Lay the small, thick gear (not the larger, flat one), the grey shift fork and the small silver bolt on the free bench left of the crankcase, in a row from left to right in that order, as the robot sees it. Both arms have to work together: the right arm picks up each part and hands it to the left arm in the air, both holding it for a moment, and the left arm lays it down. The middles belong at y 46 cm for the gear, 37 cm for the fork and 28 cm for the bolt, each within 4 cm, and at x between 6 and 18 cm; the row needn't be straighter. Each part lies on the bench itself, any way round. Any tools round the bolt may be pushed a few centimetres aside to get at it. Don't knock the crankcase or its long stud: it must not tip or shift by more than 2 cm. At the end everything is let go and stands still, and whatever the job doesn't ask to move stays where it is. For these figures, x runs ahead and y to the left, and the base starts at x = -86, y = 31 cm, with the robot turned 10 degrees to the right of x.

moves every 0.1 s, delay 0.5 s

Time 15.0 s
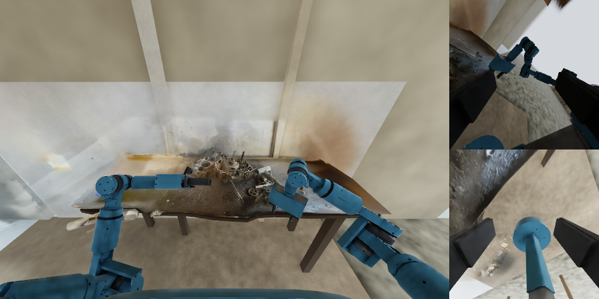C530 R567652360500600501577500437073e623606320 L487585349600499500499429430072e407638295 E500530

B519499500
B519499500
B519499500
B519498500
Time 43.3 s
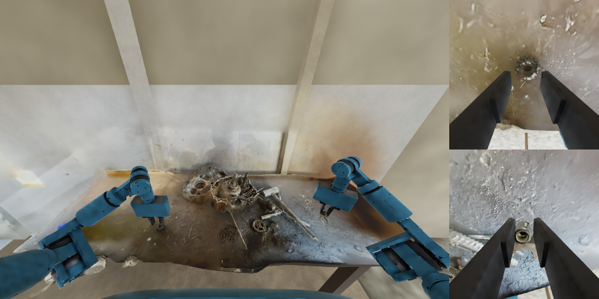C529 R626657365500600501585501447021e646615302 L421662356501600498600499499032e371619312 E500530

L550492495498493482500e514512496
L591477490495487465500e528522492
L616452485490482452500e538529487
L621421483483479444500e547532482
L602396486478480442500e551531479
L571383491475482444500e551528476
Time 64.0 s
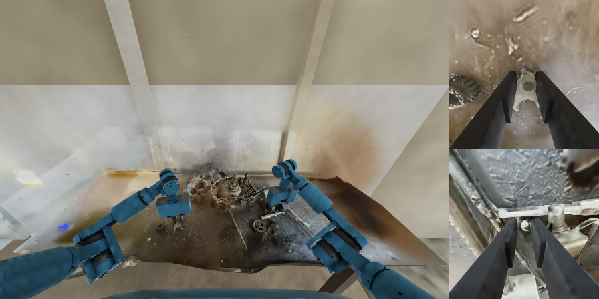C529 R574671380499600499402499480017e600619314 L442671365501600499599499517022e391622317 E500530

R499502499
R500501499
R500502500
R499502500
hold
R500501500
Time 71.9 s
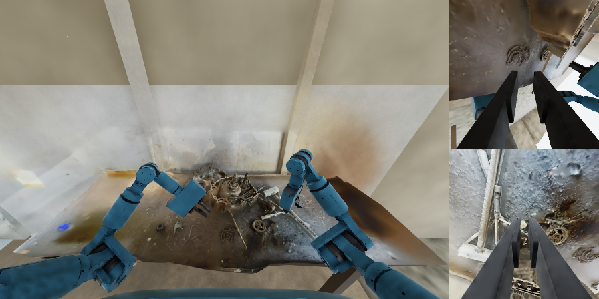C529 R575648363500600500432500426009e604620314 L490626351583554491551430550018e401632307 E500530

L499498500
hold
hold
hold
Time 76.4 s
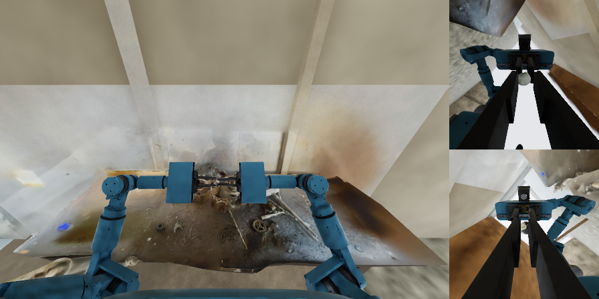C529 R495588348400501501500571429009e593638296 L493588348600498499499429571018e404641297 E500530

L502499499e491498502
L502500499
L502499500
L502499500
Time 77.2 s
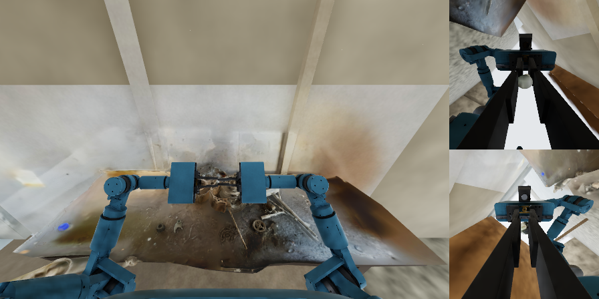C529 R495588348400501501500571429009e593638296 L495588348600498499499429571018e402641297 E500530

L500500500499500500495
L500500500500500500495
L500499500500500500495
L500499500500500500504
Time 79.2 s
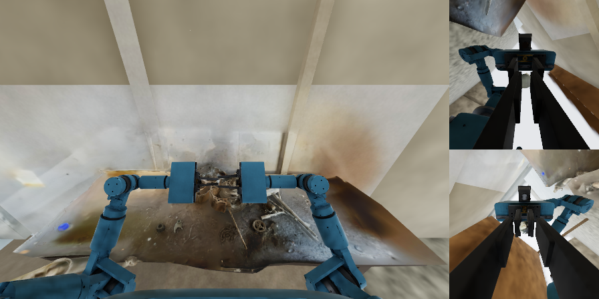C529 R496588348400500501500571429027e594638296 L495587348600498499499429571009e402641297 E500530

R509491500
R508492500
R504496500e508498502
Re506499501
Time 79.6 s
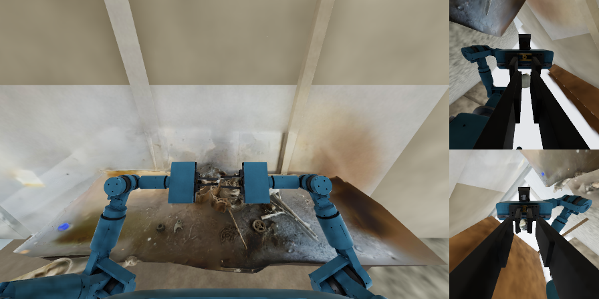C529 R498588348400500501500571429027e598638297 L495587348600498499499429571009e402641297 E500530

hold
hold
hold
L505511500498501505500e500497504
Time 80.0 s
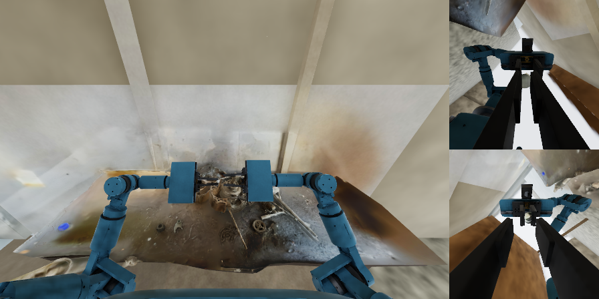C529 R501586348400500501499571430027e600637298 L495587348600498499499429571009e402641297 E500530

L516541499493504517500e501490513
L522576498489506533500e502481523
L512604499486504547500e503473531
L486615505487499556500e504468534
L455610513491493561500e505465533
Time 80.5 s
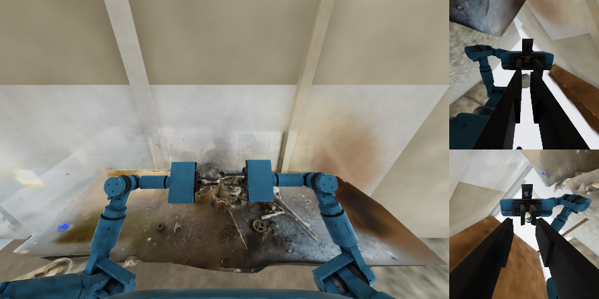C529 R501586348400500501500571430027e601637298 L496589348600501499502431572009e402639300 E500530

L429587523496487560500e506464531
L420553530502485553500e506466526
L429525528506486542500e505472519
L454507519505491525500e503483511
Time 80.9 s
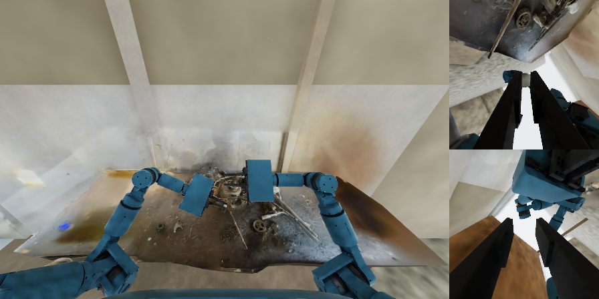C529 R501586348400500501500571430027e601637298 L499633348577562488542464583009e404630310 E500530

L484500507502497508500e501494504
L498499501
hold
hold
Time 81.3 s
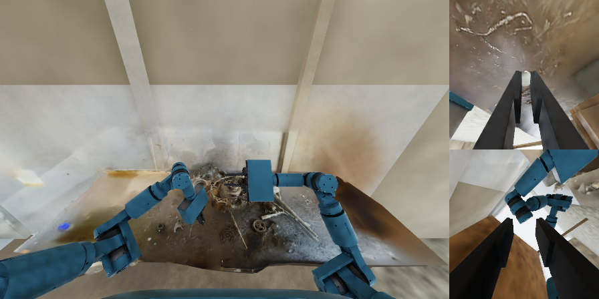C529 R501586348400500501500571430027e601637298 L468660359510600498538498593009e406618320 E500530

hold
L500504500
L500508500
L500509499
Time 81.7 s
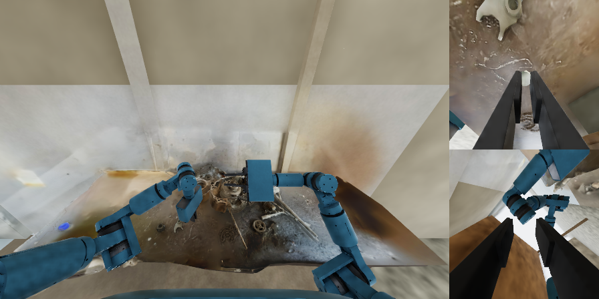C529 R501586348400500501500571430027e601637298 L463661361502600500535500594009e406615322 E500530

L500508499
L500507500e506509493
L500506500e507510493
L501506499
L500504500
L500504500
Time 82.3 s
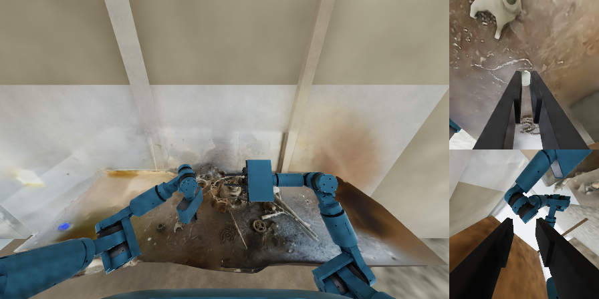C529 R501586348400500501500571430027e601637298 L464664361502600500535499594009e407617321 E500530

L500504500
L499504500
L500503500
L500503499e505505495
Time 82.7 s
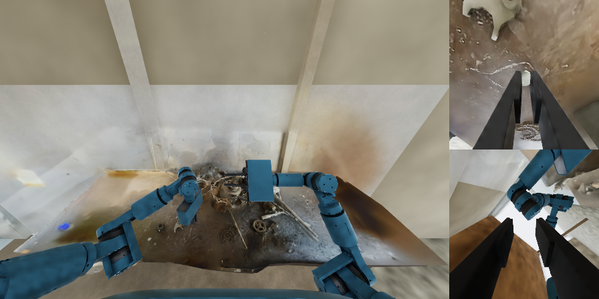C529 R501586348400500501500571430027e601637298 L463667361501600500535499594009e408619319 E500530

L500503500e505506495
L501503499
L500502499
L500502500
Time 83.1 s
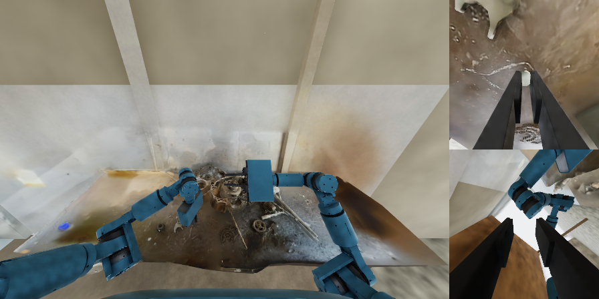C529 R501586348400500501500571430027e601637298 L463668361502600500535499594009e408620319 E500530

hold
L500502500
L500502500
L500502500
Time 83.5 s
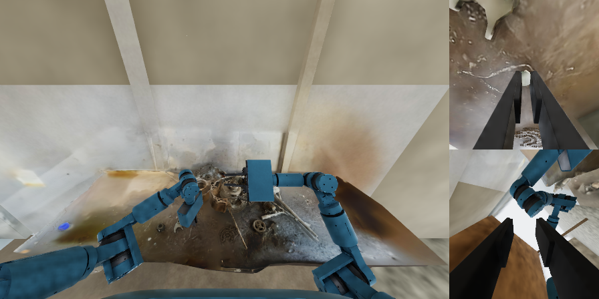C529 R501586348400500501500571430027e601637298 L463670361501600500535499594009e409622317 E500530

L500502500
L500502500
L500502500
L500502499
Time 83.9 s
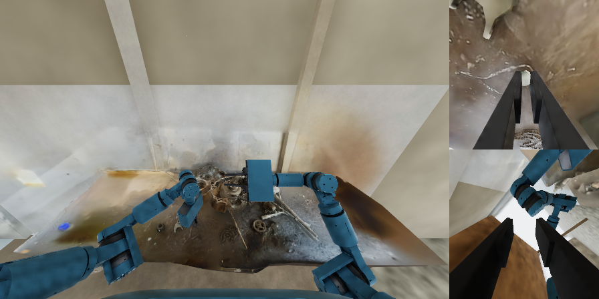C529 R501586348400500501500571430027e601637298 L463670361501600500535499594009e409622317 E500530

hold
hold
hold
hold
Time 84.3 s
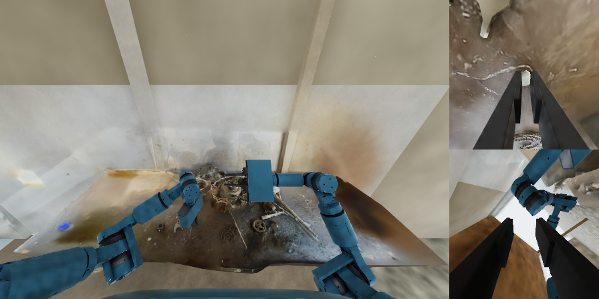C529 R501586348400500501500571430027e601637298 L463671361502600500535499594009e409622317 E500530

L500500500500500500518
L500500501500500500518
L500499500500500500510
hold
hold
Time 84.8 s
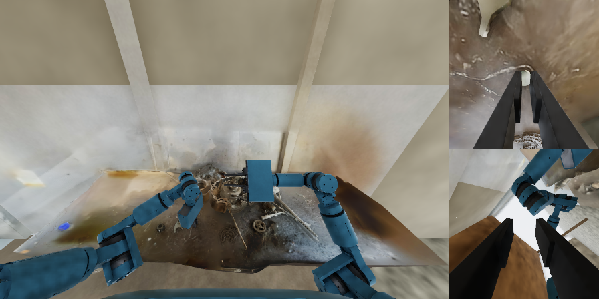C529 R501586348400500501500571430027e601637298 L463672361501600500535500594009e409622317 E500530

hold
L500494500
L500488500
L500489501
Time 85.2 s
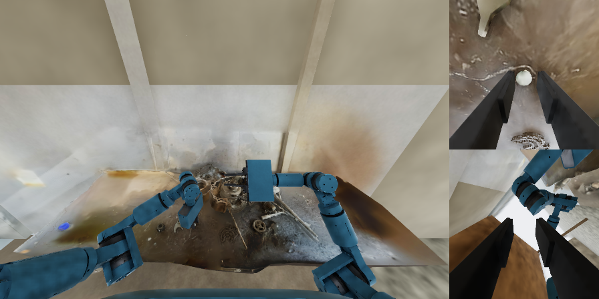C529 R501586348400500501500571430027e601637298 L463672361502600500535499594026e409622317 E500530

L500489501
L500487500
L500486500
L500487500
L501487501
L501486501
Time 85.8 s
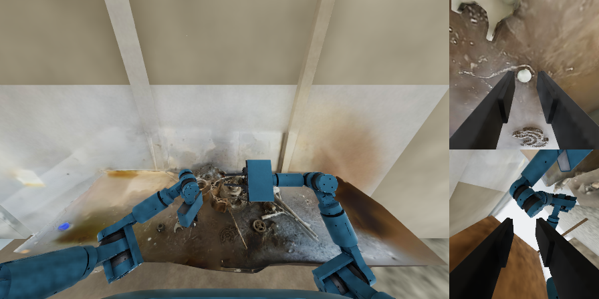C529 R501586348400500501500571430027e601637298 L463668361501600500535500594026e409621318 E500530

L500489501
L500495500
hold
hold
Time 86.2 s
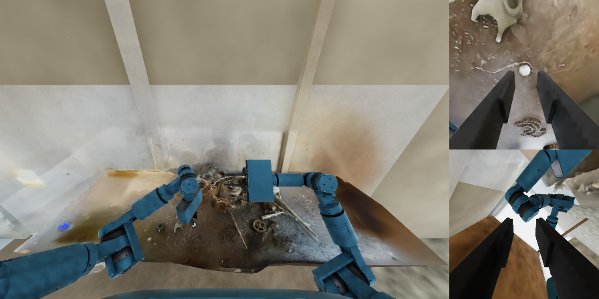C529 R501586348400500501500571430027e601637298 L463662361501600500535500594026e409619319 E500530

hold
hold
hold
hold
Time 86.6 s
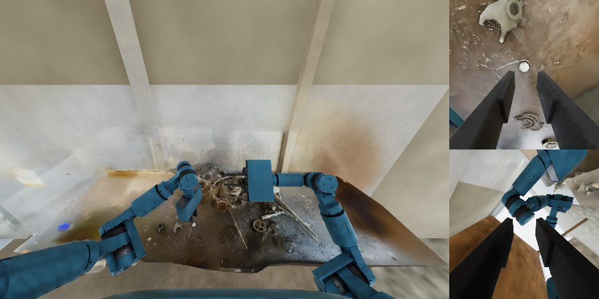C529 R501586348400500501500571430027e601637298 L463659361501600500535499594026e410617320 E500530

hold
hold
hold
hold
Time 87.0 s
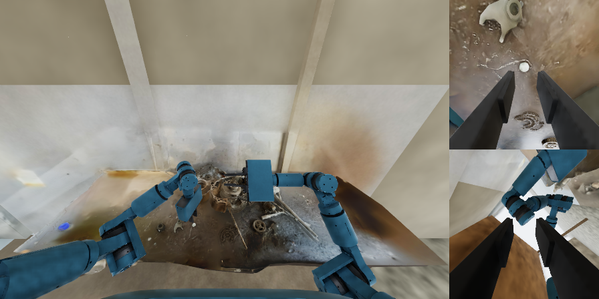C529 R501586348400500501500571430027e601637298 L463659361501600500535499594026e410617320 E500530

hold
hold
hold
hold
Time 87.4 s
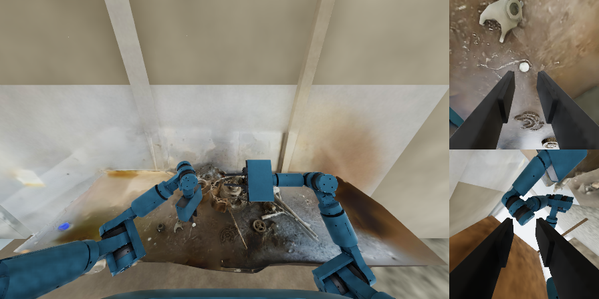C529 R501586348400500501500571430027e601637298 L463659361501600500535499594026e410617320 E500530

done
